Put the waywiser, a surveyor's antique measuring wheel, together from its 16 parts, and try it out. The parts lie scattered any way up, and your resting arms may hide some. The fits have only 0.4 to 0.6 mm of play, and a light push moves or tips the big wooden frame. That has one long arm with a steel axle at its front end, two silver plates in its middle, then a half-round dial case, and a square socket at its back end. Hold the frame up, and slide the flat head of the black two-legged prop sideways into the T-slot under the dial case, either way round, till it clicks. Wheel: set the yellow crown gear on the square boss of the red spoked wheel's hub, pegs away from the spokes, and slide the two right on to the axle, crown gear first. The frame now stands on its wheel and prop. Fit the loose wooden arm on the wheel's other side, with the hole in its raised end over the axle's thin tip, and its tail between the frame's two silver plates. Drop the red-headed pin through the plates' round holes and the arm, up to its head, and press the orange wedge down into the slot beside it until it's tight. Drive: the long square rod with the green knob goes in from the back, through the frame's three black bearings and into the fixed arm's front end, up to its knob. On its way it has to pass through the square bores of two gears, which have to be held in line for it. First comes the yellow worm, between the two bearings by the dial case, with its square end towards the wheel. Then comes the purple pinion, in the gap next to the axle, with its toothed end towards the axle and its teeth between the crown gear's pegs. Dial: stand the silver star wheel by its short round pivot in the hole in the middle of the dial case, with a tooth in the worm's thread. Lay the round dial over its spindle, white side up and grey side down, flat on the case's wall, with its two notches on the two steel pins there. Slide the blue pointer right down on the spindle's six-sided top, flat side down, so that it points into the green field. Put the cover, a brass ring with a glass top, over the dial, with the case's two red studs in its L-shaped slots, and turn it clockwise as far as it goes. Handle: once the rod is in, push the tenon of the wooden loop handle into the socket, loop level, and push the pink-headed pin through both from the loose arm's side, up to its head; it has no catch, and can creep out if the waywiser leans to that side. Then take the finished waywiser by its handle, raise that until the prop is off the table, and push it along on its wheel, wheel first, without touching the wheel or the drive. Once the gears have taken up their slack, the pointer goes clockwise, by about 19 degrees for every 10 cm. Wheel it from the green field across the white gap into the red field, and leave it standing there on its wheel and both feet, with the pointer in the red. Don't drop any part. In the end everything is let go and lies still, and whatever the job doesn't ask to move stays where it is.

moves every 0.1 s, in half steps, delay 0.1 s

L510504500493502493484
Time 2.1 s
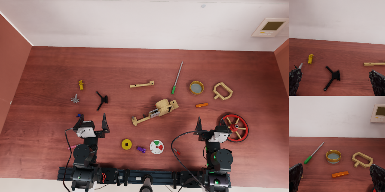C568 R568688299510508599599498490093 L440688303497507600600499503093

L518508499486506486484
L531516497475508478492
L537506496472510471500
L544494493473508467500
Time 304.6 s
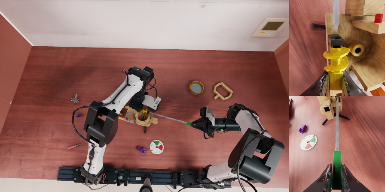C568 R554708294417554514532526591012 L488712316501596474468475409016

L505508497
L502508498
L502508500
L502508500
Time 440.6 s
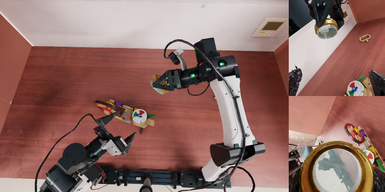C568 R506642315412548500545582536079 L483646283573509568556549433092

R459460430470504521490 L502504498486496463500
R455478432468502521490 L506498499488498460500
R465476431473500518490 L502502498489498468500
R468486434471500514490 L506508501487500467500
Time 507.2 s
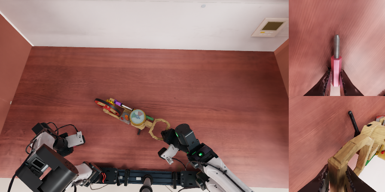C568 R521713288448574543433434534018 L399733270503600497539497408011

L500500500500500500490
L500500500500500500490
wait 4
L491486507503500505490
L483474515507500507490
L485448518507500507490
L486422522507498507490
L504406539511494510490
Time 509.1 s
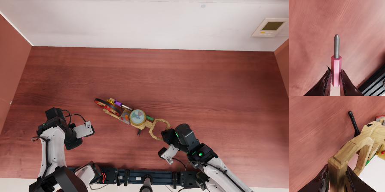C568 R521713288448574543433434534018 L416715278502600498545497411011

L544452528514476502490
L547454520512472500490
L560452508510472500490
L570446506512472498490
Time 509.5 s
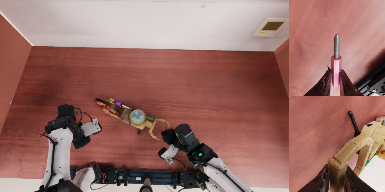C568 R521713288448574543433434534018 L426710278501600499551498414011

L574444508515468496490
L576448506513464496490
L566454505511466496490
L569462509509462493490
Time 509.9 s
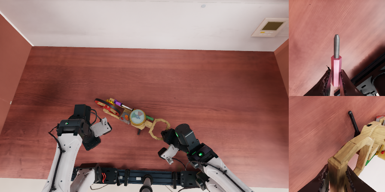C568 R521713288448574543433434534018 L440705276502600500558499419011

L579468515507460493490
L570472516505464493490
L572478516503462492490
L580482517503462492490
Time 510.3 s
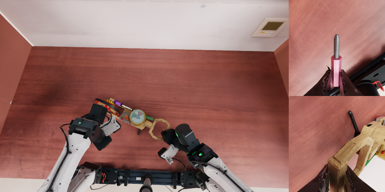C568 R521713288448574543433434534018 L451704276503600500567498426011

L588482521505464493490
L592486519506462491490
L593490515504462490490
L595492512503464492490
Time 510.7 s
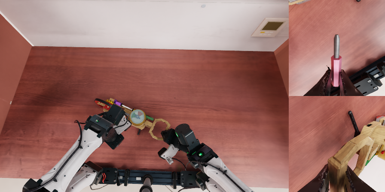C568 R521713288448574543433434534018 L463705277504600500573497432011

L569488513503470492490
L568488505503470492490
L577490499503472492490
L592494495503472492490
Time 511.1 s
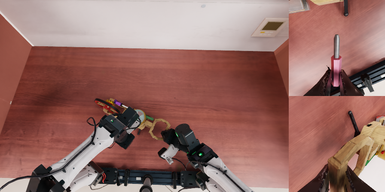C568 R521713288448574543433434534018 L474707276504600499580496440011

L571490500503474492490
L564490505503476492490
L561488508503480492490
L564490507503482492490
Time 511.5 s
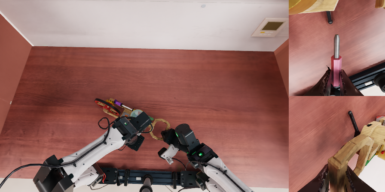C568 R521713288448574543433434534018 L484709274505600498585495447011

L556488507503484492490
L545484508503486492490
L534486516503490494490
L527488521505492495490
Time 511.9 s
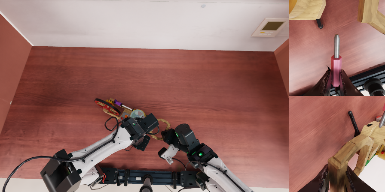C568 R521713288448574543433434534018 L489711274505600497588494452011

L522490526505496495490
L520490526505496497490
L519490530505496497490
L519490532505498497490
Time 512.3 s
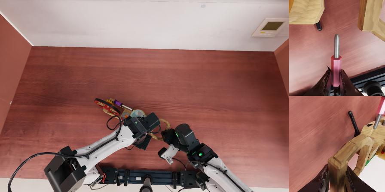C568 R521713288448574543433434534018 L490712275503600496588495453011

L518486527505498495490
L518484523507500495490
L519482519507500493490
L519482519507500493490
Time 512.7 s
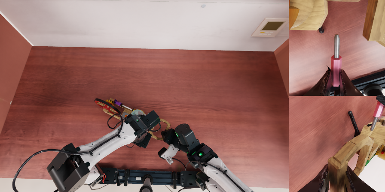C568 R521713288448574543433434534018 L490713276503600495589496454011

L517482517507500493490
L517482517507500495490
L514484514505500495490
L509490510
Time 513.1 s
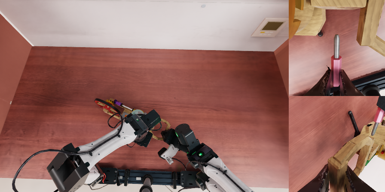C568 R521713288448574543433434534018 L492711278505600497588494454011

L501496504
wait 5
L501500504
L504502511
L504502511
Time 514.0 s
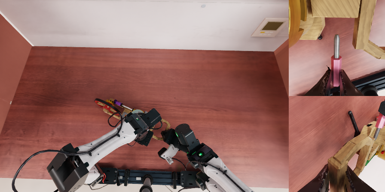C568 R521713288448574543433434534018 L493711279506600498588494454011

L504504511502500500490
L506504511
L506502511
L505504507
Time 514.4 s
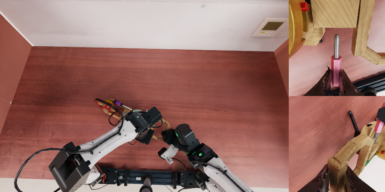C568 R521713288448574543433434534018 L494711280507600498588493454011

L502502502
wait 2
L501502504
L503502509
L504504511
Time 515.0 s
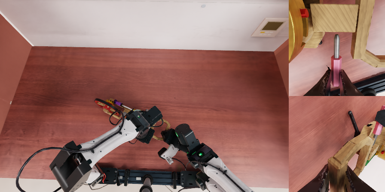C568 R521713288448574543433434534018 L494711281507600498588494454011

L504504511
L503504507
L501502504
hold
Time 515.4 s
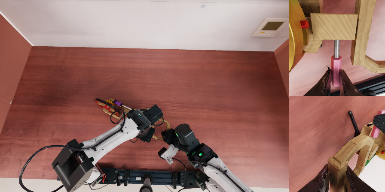C568 R521713288448574543433434534018 L495712282506600498588494454011

hold
L503500507
L504500511
L506500513
L506500513
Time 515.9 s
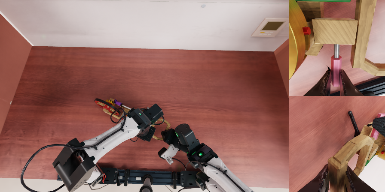C568 R521713288448574543433434534018 L495712283506600499588494454011

L506500513
L506500513
L506500513
L506498513
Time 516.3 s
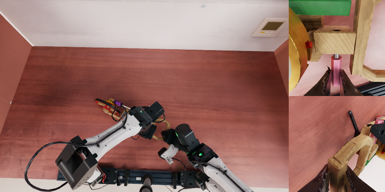C568 R521713288448574543433434534018 L497712286507600499588494454011

L504498513
L504498513
L503500509
L501500506
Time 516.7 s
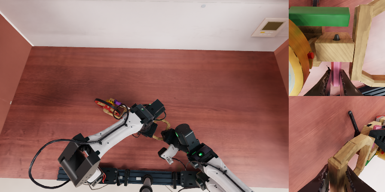C568 R521713288448574543433434534018 L497712287506600498588494454011

L501500506
L501500506
L501500506
L501500504
L501500504
L499500504
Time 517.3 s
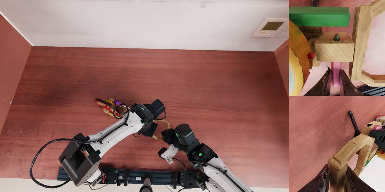C568 R521713288449574544433434534018 L498712288506600498588493453011

L499500504
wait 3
L499500504502500500514
L500500502502498500508
L498500502502498500505
L494502497
L495502495
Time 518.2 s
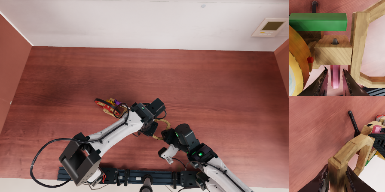C568 R521713288449574544434434534018 L498711289508600499588493453019

L495502495
L495502495
L495502495
L495502495
L495496495
L495490495498500502500
L496484497
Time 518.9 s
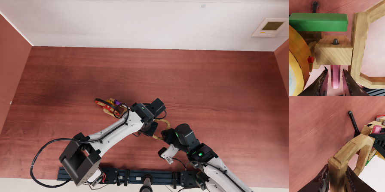C568 R521713288449574544434434534018 L498711289508600499588493454019

L500478502
L504464503
L508452501
L512444500501502494500
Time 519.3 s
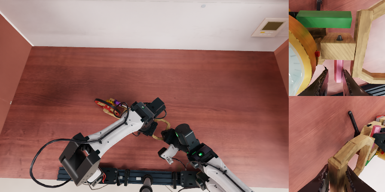C568 R521713288448574543434434534018 L497708289504600499589496454019

L512442498501502492500
L513454496501502492500
L515466496500502490500
L513474494500502490500
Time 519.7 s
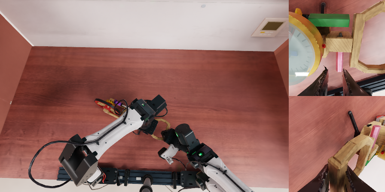C568 R521713288448574543434434534018 L497704289503600499589497454019

L513478492499502492500
L511478492499502492500
L511478492499502492500
L511480494499502492500
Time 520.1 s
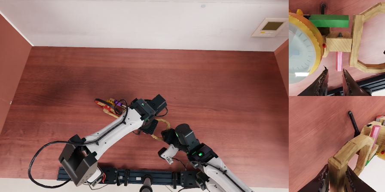C568 R521713288448574543434434534018 L497703290504600500589497454019

L509486493499502494500
L507494493
L505500495
L505500497
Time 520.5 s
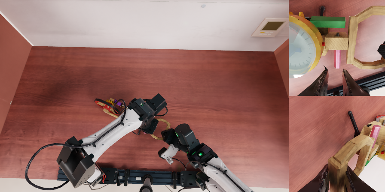C568 R521713288448574543434434534018 L498701289506600500589495454019

hold
hold
hold
hold
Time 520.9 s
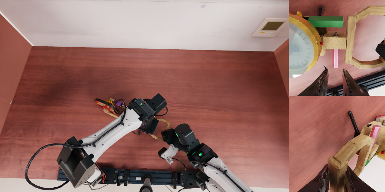C568 R521713288448574543434434534018 L498701289507600500589494454019

R500500500500500500520
R500500500500500500520
R500500500500500500516
R504500503
R505500505
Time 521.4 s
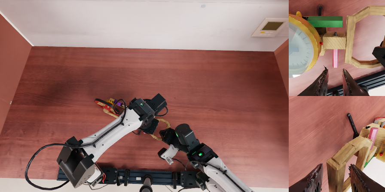C568 R520713287447574542434433534037 L498701289507600500588494454019

R505500505
R505486507
R505470509504502501500
R514446502508502501500
R525430496512502504500
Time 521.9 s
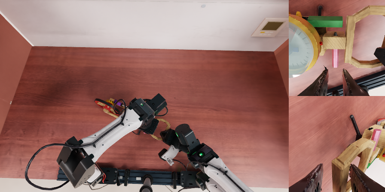C568 R522712286449576541433435535037 L498701289507600500588494454019

R536426494512506504500
R539428496509508506500
R543458521506520503500
R543488544502532502500
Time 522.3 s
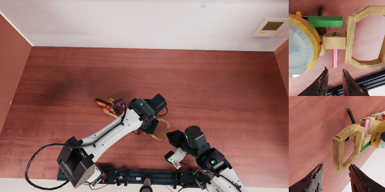C568 R530702284451573547436433537037 L498701289507600500588494454019

R552508555500540502500
R561516559498546502500
R574518557498552502500
R578520554498552502500
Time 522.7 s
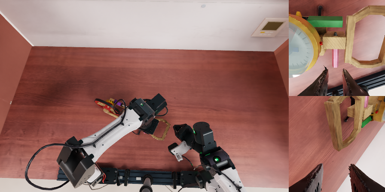C568 R538702293460571558446431548037 L498701289507600500588494454019

R557520534496538501500
R562524529494538501500
R570524532495544503500
R559522524497536504500
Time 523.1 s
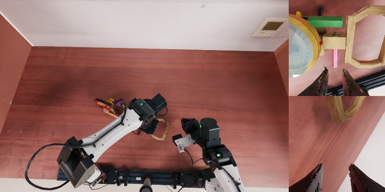C568 R547701300471569566458429556037 L498701289507600500588494454019

R564524519495538503500
R574524520497542504500
R562522518498536502500
R567518513499536504500 L528504501510498500522
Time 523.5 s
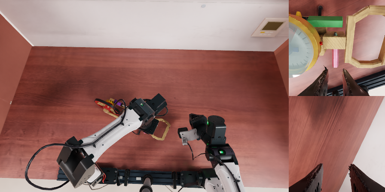C568 R557702304482568572469427561037 L498701289507600500588494454019

R575510514503538505500 L559508502520498499522
R565510511503532505500 L556508503520496501511
R536516502497520504500 L552502503521492497500
R517522497495512503500 L549494500521488495500
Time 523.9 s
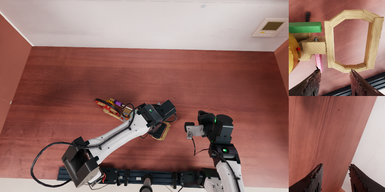C568 R566701306492565575479425563037 L507702287508600506587497451040

R509522495495508503500 L551490500521488493500
R509520495496508501500 L545492499517490493500
R509520495496508501500 L532496503515490494500
R509520495496508501500 L523504506511490496500
